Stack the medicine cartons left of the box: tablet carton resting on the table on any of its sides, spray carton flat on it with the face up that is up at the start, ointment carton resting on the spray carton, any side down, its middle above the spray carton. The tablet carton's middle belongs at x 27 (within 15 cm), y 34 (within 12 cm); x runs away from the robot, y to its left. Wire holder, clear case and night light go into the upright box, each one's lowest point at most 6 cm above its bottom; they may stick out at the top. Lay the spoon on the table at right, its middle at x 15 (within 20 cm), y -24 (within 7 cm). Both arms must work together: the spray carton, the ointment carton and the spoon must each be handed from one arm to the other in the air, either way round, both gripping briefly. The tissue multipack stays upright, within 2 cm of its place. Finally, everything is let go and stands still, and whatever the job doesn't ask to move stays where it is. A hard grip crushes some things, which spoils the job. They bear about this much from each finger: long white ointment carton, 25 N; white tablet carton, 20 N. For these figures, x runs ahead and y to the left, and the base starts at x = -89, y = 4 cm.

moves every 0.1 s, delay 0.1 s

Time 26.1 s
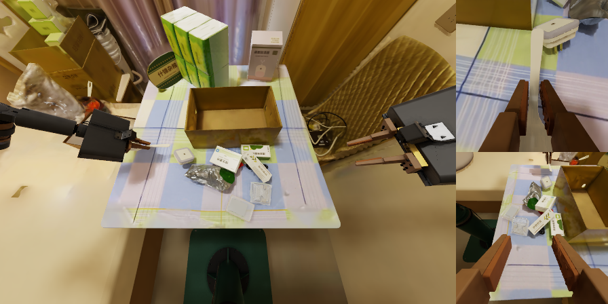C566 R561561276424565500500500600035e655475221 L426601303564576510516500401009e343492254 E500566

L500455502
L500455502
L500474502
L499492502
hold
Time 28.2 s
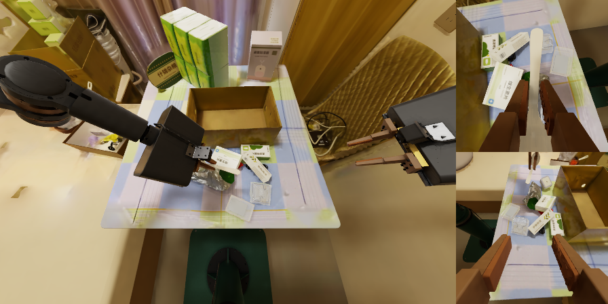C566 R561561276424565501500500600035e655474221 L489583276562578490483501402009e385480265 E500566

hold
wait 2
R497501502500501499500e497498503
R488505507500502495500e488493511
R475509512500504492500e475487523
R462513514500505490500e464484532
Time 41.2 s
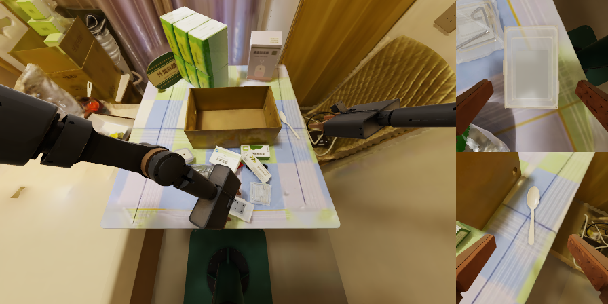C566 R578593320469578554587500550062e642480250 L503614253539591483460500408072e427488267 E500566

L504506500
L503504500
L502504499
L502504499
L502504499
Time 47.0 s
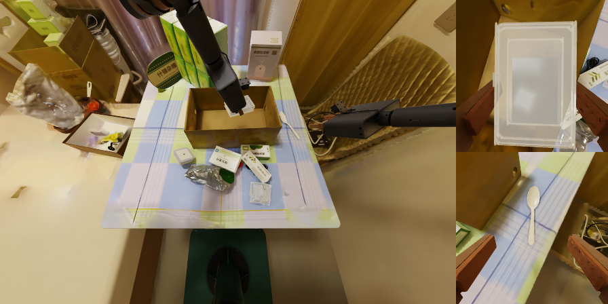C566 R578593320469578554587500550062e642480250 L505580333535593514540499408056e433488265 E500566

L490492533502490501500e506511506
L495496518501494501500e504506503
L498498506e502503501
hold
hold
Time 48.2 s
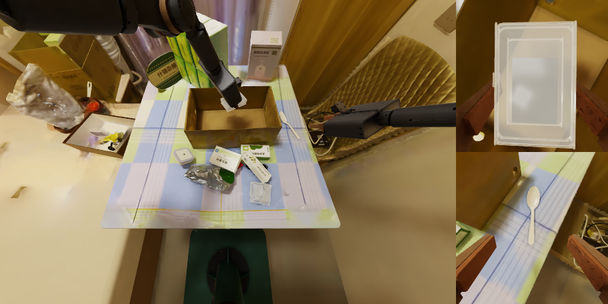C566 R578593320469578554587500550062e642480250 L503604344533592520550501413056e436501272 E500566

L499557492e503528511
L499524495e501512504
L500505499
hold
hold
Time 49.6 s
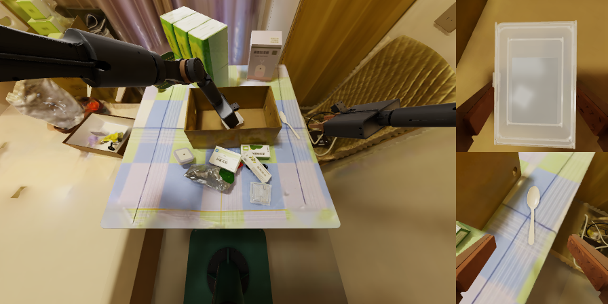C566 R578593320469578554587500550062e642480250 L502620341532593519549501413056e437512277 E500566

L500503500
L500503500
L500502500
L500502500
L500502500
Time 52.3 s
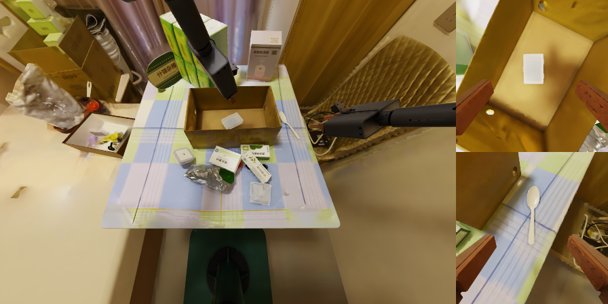C566 R578593320469578554587500550062e642480250 L498580339532593519549501413072e431488266 E500566

hold
L496500501e498499500
L487501502501498500500e493495499
L475502502501496501500e485489498
L465500501501495501500e478485497
L457501499501495500500e472481495
L452501494501495500500e467478492
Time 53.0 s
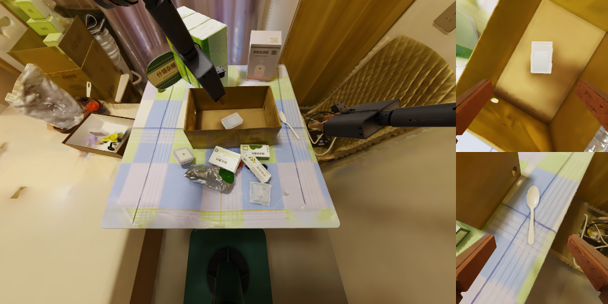C566 R578593320469578554587500550062e642480250 L484582339530593522555502416072e423482264 E500566

L450501487501495500500e462476489
L452501479501495499500e459476486
L456501471501496498500e456477483
L463500464501498497500e455479481
L470499458501499496500e455482479
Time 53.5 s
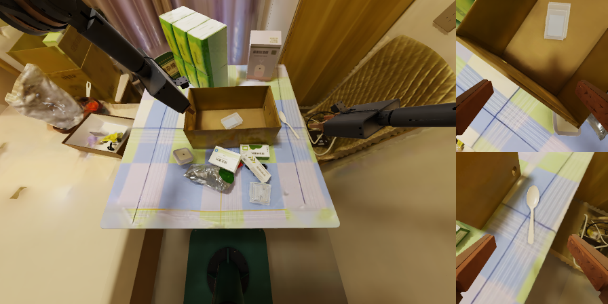C566 R578593320469578554587500550062e642480250 L460584327530592526561503421072e402472257 E500566

L478498455501500495500e457485478
L485496453501501495500e459488478
L491495455501502495500e463491479
L496494459501502495500e468494481
L499494465502502495500e474496484
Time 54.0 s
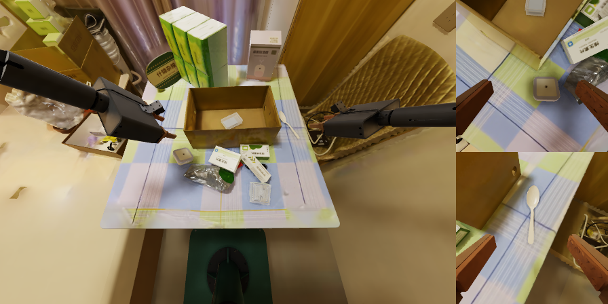C566 R578593320469578554587500550062e642480250 L452583303538589527559499419072e383466248 E500566

L501495473501502496500e481498488
L500497484e489499493
L500498495e495500497
hold
hold
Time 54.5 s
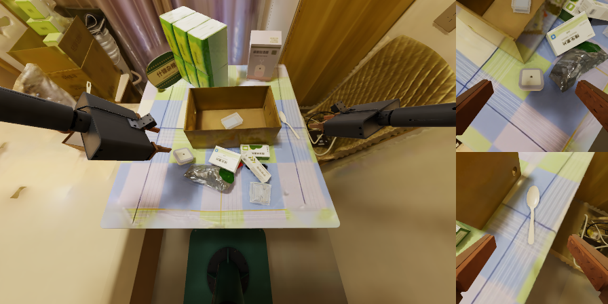C566 R578593320469578554587500550062e642480250 L452582296541587527558498419072e377465245 E500566

hold
hold
L500509502e498506509
L500532504e498520530
L501556503e499536549
L500568498e500548557
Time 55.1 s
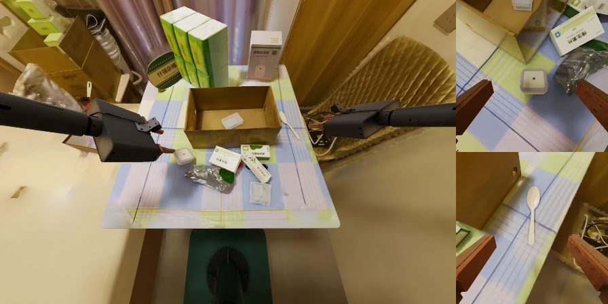C566 R578593321469578554587500550062e642480250 L452593298541586529558499419072e376472253 E500566

L500563493e499549550
L499544490e496538533
L500520493e498517514
L500504498
hold
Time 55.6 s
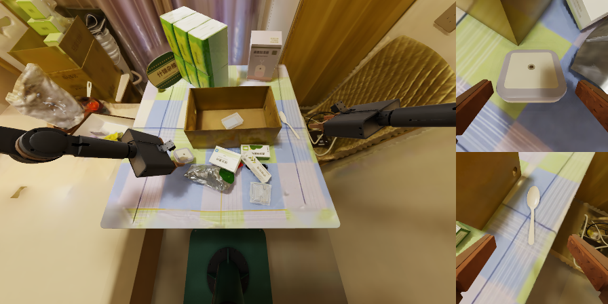C566 R578593320469578554587500550062e642480250 L452612296541587527558498418072e376487270 E500566

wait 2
L502502503
L503504505
L502503504500499499500
L502504502
L503505501
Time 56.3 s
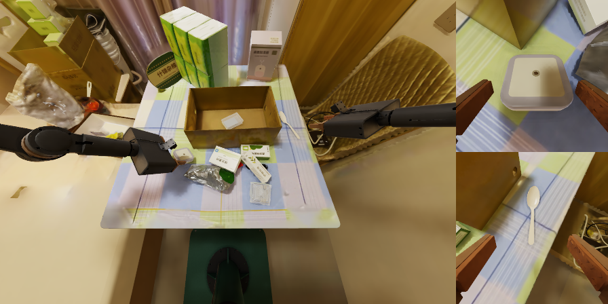C566 R578593320469578554587500550062e642480250 L453613298542587528558498419072e376488271 E500566

L502505501
L502504501
L502504501
L502504501
L501503500
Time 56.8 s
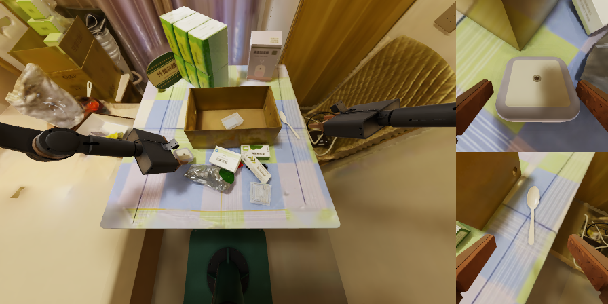C566 R578593320469578554587500550062e642480250 L454615298542586528559498419072e377491272 E500566

L501503500
L502503501
L501502501
L501502500
L501502500
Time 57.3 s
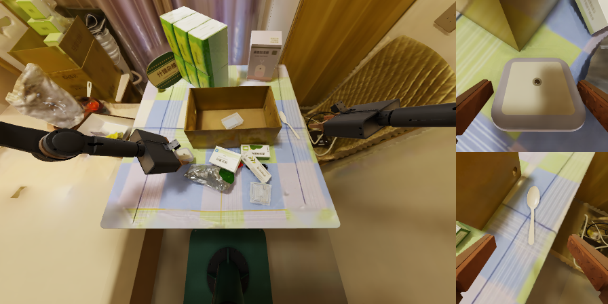C566 R578593320469578554587500550062e642480250 L455616299542586528559498419072e377492273 E500566

L501502500
L501502501
L501502501
L501503500
L501503500
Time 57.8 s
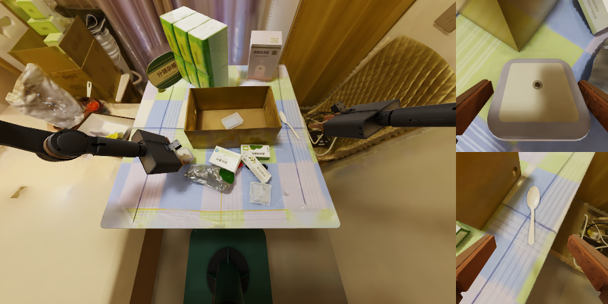C566 R578593320469578554587500550062e642480250 L455617299542586528559498419072e378493274 E500566

L501502500
L501502501
hold
hold
hold
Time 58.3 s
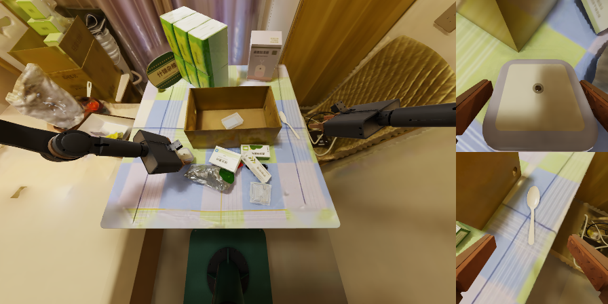C566 R578593320469578554587500550062e642480250 L455618299542586528559498419072e378494275 E500566

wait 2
L500500500500500500495
L500500500500500500495
L500500500500500500490
L500500500500500500490
L500500500500500500490
L500500500500500500490
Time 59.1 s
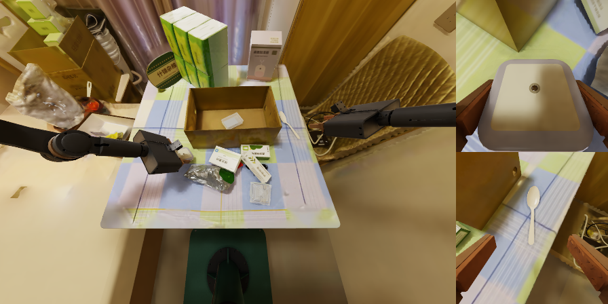C566 R578593320469578554587500550062e642480250 L456618299542586528559498419062e378493274 E500566

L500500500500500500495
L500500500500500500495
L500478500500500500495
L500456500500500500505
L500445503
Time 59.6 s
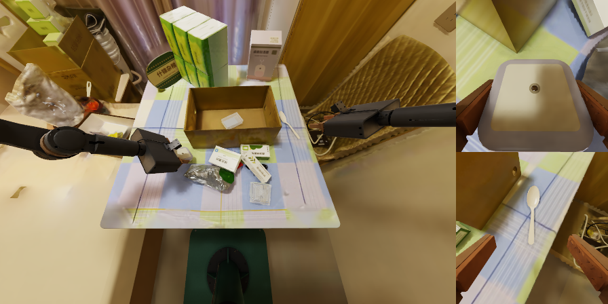C566 R578593320469578554587500550062e642480250 L456610299542587527559497419062e378487269 E500566

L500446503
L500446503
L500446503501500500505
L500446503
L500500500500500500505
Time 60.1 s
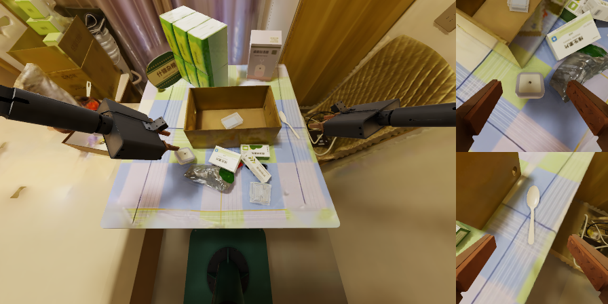C566 R578593320469578554587500550062e642480250 L456582298542587526558496419054e379468250 E500566

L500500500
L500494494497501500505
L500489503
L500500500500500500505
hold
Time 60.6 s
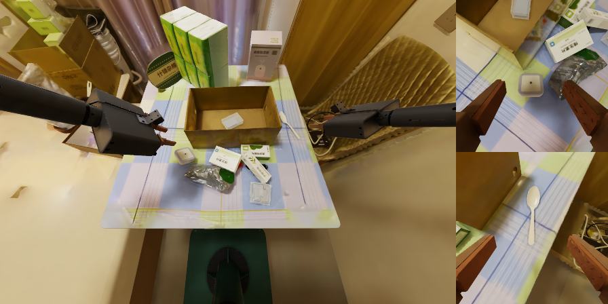C566 R578594320469578554587500550062e642480250 L456582299542587526558496419047e380465247 E500566

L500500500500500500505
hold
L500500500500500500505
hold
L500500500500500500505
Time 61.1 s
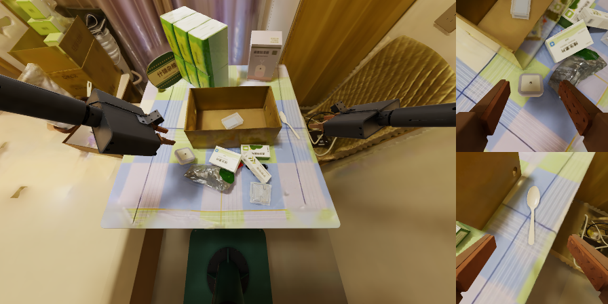C566 R578594320469578554587500550062e642480250 L456582299542587526558496419040e380465247 E500566

hold
L500500500500500500505
hold
L500500500500500500505
hold
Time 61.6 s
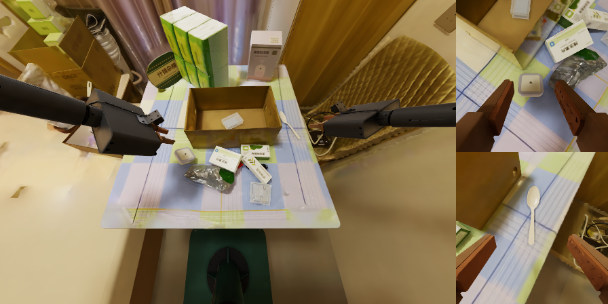C566 R578594320469578554587500550062e642480250 L456582299542587526558496419033e380465247 E500566

L500500500500500500505
hold
L500500500500500500505
hold
L500500500500500500505
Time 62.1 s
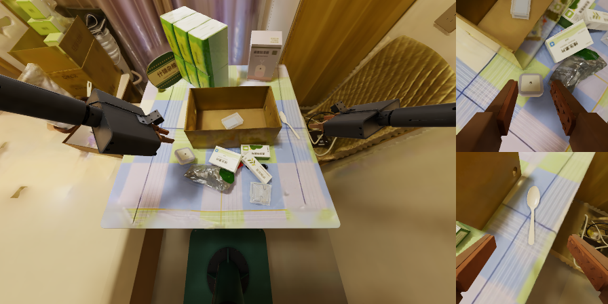C566 R578594320469578554587500550062e642480250 L456582299542587526558496419026e380465247 E500566

hold
L500500500500500500505
hold
L500500500500500500505
hold
